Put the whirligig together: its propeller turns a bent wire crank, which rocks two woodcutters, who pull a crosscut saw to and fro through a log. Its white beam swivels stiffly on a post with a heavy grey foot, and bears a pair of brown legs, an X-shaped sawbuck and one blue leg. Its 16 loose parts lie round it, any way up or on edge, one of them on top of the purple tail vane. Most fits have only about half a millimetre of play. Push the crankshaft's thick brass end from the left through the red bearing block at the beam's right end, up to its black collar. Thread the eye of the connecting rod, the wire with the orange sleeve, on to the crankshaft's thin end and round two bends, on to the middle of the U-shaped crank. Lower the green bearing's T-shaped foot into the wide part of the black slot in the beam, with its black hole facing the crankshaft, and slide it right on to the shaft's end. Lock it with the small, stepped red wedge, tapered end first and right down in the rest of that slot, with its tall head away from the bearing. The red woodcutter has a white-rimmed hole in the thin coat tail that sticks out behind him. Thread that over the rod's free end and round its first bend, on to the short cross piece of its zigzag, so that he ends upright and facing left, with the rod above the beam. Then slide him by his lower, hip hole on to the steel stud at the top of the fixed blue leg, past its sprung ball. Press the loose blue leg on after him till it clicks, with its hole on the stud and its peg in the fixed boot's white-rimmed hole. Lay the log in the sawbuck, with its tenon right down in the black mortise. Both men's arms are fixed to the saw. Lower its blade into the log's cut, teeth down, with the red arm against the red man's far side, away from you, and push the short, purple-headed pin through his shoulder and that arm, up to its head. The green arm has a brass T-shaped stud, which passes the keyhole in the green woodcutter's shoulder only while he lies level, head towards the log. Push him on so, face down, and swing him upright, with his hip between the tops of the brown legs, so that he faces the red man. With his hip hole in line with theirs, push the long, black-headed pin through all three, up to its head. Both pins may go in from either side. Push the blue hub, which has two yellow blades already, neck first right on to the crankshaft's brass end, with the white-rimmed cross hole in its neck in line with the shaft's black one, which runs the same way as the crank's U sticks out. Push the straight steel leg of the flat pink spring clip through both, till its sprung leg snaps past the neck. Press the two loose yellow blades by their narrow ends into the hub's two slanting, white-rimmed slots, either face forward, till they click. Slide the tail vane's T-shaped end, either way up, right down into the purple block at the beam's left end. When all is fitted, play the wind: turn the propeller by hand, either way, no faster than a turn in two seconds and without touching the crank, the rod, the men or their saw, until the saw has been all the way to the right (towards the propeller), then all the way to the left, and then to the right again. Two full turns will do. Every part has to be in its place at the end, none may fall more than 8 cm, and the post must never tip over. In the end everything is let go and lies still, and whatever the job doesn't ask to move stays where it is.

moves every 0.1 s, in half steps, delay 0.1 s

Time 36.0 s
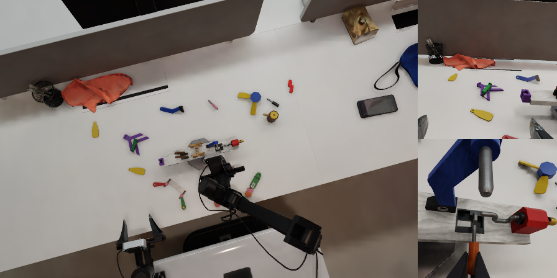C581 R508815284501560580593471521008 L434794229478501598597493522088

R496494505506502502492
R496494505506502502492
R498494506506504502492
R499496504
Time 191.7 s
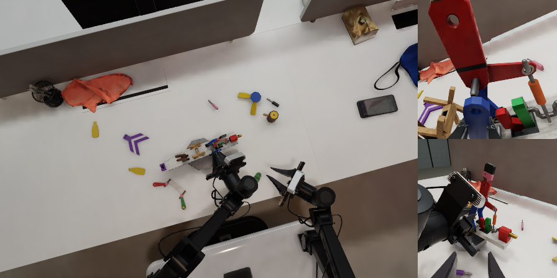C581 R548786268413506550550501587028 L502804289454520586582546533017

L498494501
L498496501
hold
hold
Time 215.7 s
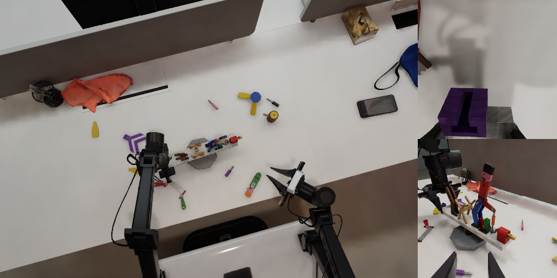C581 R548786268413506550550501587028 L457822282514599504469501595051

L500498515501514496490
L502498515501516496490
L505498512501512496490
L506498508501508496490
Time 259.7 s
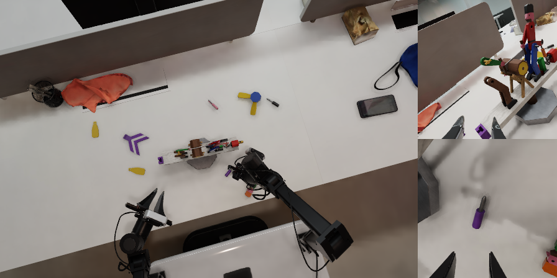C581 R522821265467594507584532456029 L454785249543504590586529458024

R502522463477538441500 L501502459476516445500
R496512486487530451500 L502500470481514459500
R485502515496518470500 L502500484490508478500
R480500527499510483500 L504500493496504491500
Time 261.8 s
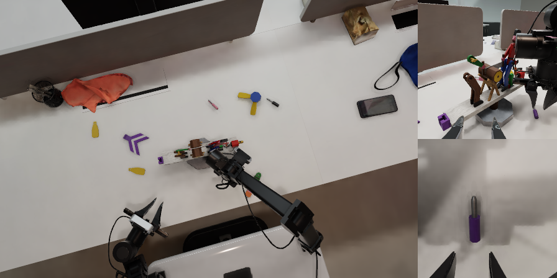C581 R514828268500600500578500437029 L455785243551501586586498449024

R498526501499502502500
R498524501
R498516501
R498514499
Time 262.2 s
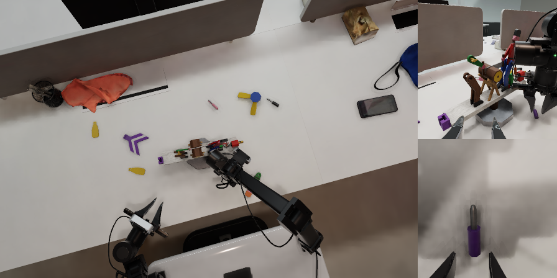C581 R514832269500600500578500437029 L455785243551501586586498449024

R499516498
R499516498
R499516498
R499516498
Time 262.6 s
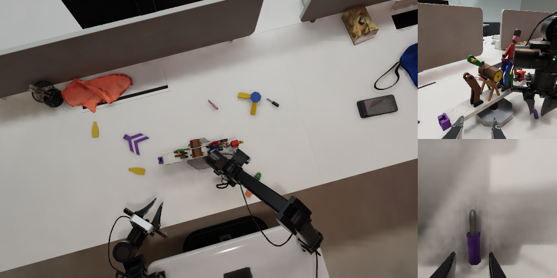C581 R514834269500600500578500437029 L455785243551501586586498449024

R499514498
R499510498
R499506498
R499504498
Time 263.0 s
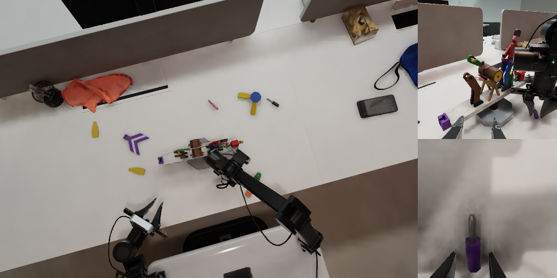C581 R514836269500600500578500437029 L455785243551501586586498449024

R499504498
R499502498
hold
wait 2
R500502500500500500470
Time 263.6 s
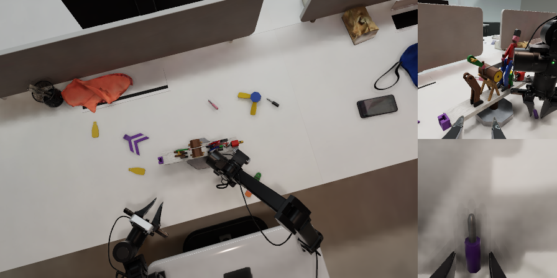C581 R514836268499600500578500437029 L455785243551501586586498449024

R500502500500500500470
R500500500500500500484
R500500500500500500490
R500500500500500500490
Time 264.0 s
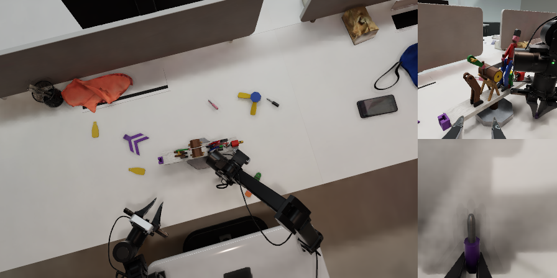C581 R514836268499600500578500437011 L455785243551501586586498449024

R500500500500500500490
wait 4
R500482500
R500464500
R500454500
R501452498
R501468498
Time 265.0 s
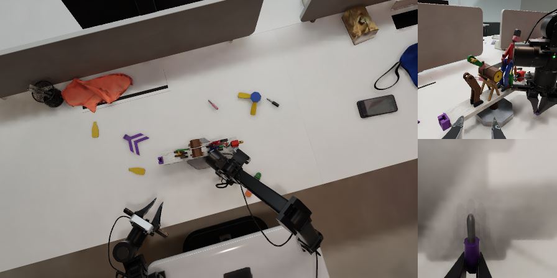C581 R514830268500600499578500437011 L455785243551501586586498449024

R501482498
R498490499
R498490499
R498490499
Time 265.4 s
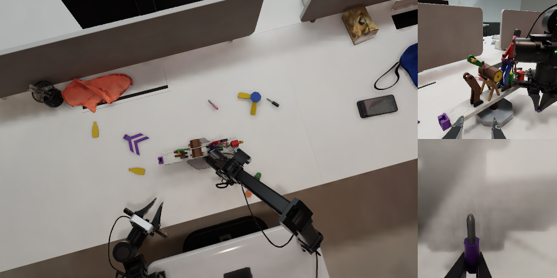C581 R514829268500600499577499437011 L455785243551501586586498449024

R498492499
R498492499
R498496499
hold
hold
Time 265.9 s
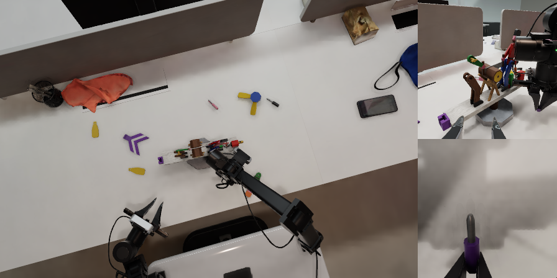C581 R514828268500600499578500437011 L455785243551501586586498449024

hold
R503496490497482497490
R506494479493462494490
R512492464490436493490
R516492457486420492490
R513484456484412498490
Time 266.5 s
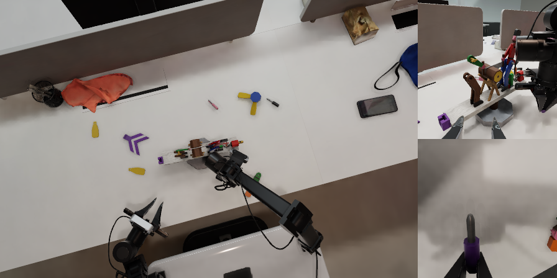C581 R515827263504600495593495464011 L455785243551501586586498449024

R508480457482412503490
R497472460482412512490
R490468462485412516490
R488466461486412521490
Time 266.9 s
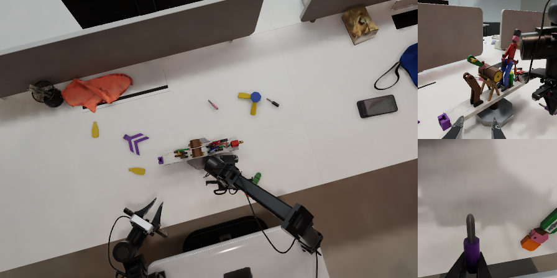C581 R515822256503599487599499517011 L455785243551501586586498449024

R488466461487412523490
R488466463488412526490
R488466463490412526490
R479446477501416534490
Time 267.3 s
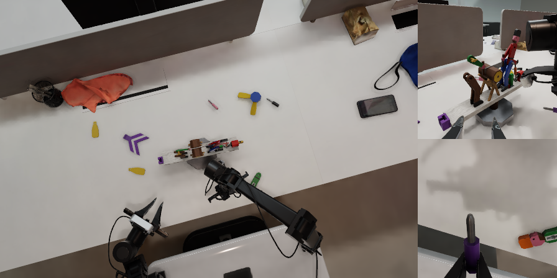C581 R513815249498598481575514564011 L455785243551501586586498449024

R469428491507420541490
R462402510517426551490
R462390516524430553490
R462378531530444556490
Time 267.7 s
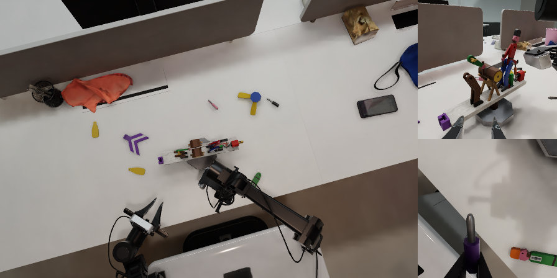C581 R507798250478596485533522592011 L455785243551501586586498449024

R459370542533454559490
R452380567534460564490
R447392585535462566490
R449416598538456563490
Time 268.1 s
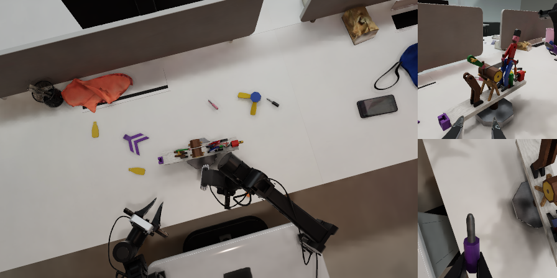C581 R500775261445583496504508600011 L455785243551501586586498449024

R451432605545450561490
R463444606553448555490
R475440603559450554490
R491440597564454552490
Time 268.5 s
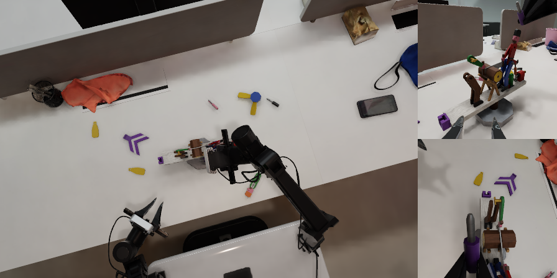C581 R495764282421561499479475595011 L455785243551501586586498449024

R500444594569456549490
R502484580572452539490
R499522568574448532490
R499562556573448527490
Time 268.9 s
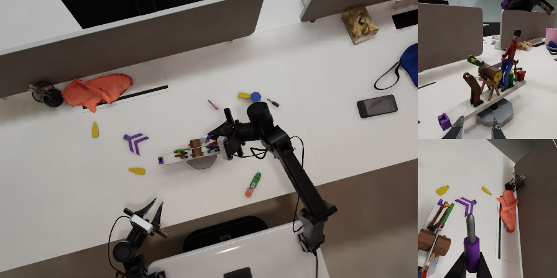C581 R497761298409541497467433567011 L455785243551501586586498449024

R502578552575448528490
R506578545575452530490
R511578541572456531490
R513558529560466530490
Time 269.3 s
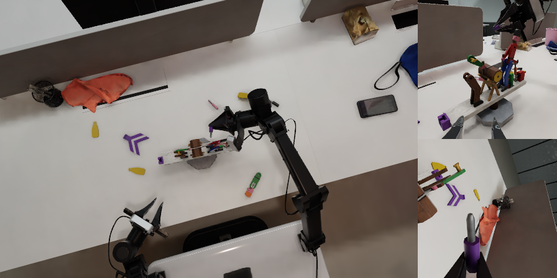C581 R498776308406532486466409523011 L455785243551501586586498449024

R513546520549472526490
R510532509536480521490
R510526503528484518490
R508514488517490513490
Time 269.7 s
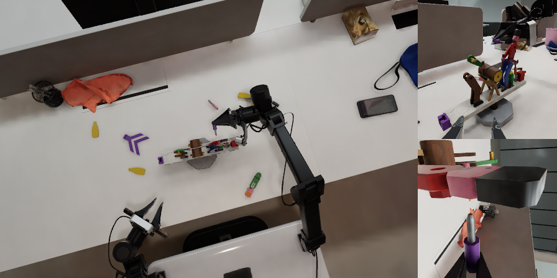C581 R500784311405525482475403496011 L455785243551501586586498449024

R507506475508494509490
R504494478503496505490
R501484490505496505490
R499492496503496505490
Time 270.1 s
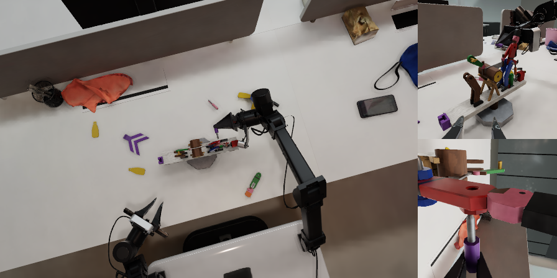C581 R501786308405524481477403493011 L455785243551501586586498449024

R499494496
R499494496
R501494496
R501496498
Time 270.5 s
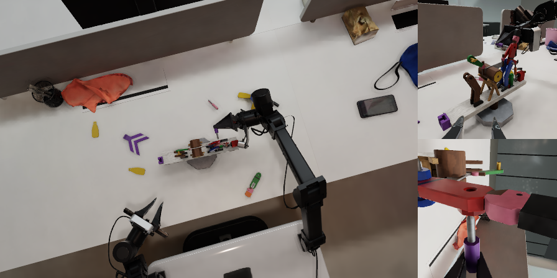C581 R501785308405523480478403493011 L455785243551501586586498449024

hold
hold
hold
hold
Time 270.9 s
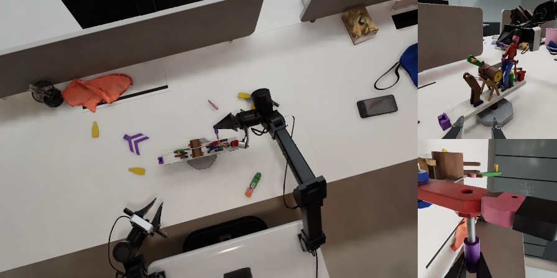C581 R501785308405523480479403492011 L455785243551501586586498449024

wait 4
R500502500499500498490
hold
hold
R500504500
R500504500499500498490
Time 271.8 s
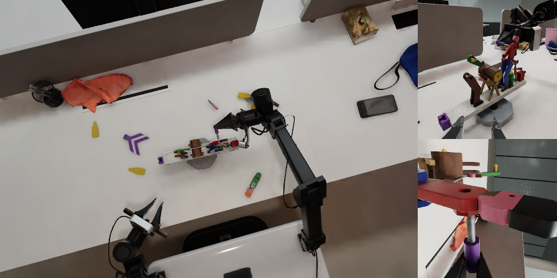C581 R501785308405523479478403492011 L455785243551501586586498449024

hold
R500502500501498496490
hold
hold
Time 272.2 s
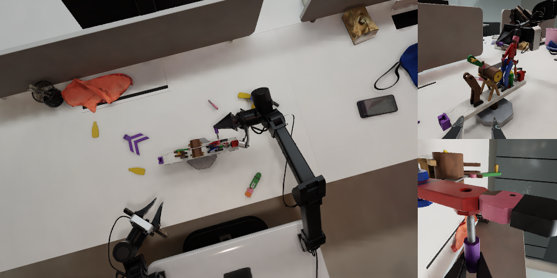C581 R502785308405524478477403492011 L455785243551501586586498449024

hold
hold
R500500500499500498490
hold
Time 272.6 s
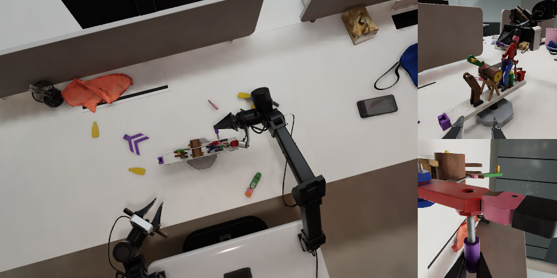C581 R502785308405525479476403492011 L455785243551501586586498449024

hold
R501500498501498498490
hold
hold
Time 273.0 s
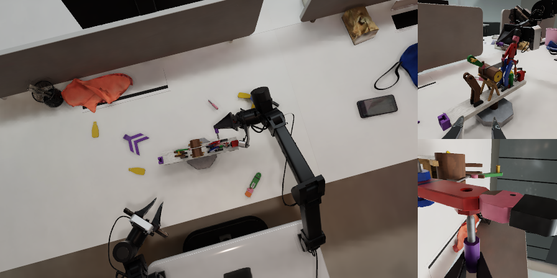C581 R502785308406526478475403492011 L455785243551501586586498449024

hold
R500500500501500498490
hold
hold
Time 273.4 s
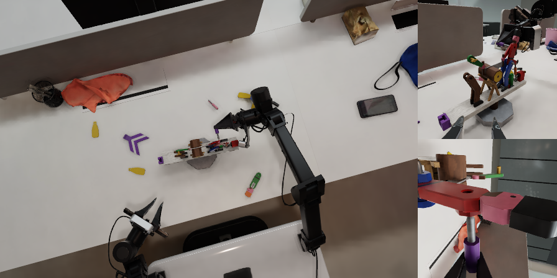C581 R502785308406526478475404492011 L455785243551501586586498449024

R500500500501498498490
hold
R502502499
hold
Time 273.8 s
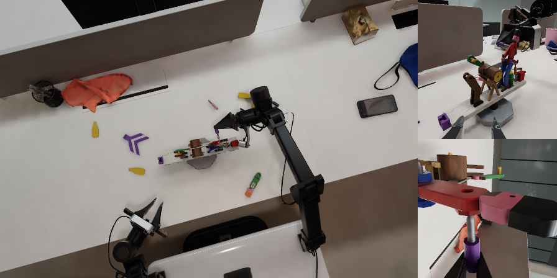C581 R502785308406527477474404492011 L455785243551501586586498449024

hold
hold
hold
hold
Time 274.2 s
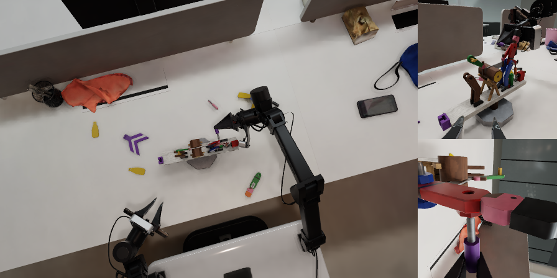C581 R502785307407527477474404492011 L455785243551501586586498449024

hold
hold
R500500500501500498490
R501500498
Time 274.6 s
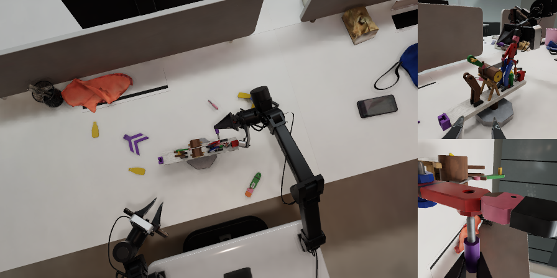C581 R502785308407528477474404491011 L455785243551501586586498449024

hold
R499500496501500498490
R499500496
R500498494501498496490
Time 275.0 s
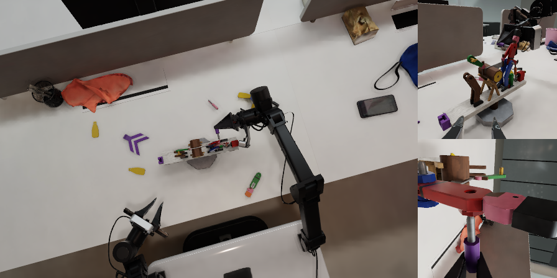C581 R502786308407529478473404492011 L455785243551501586586498449024

R500496494
R500498494
R499502496
R499502496501500496490
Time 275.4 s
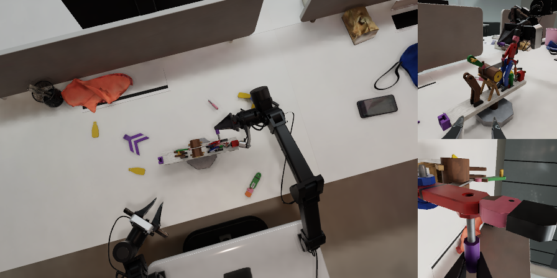C581 R502785307407530477472405490011 L455785243551501586586498449024

R499502496
R499500496
R499496498
R500496500
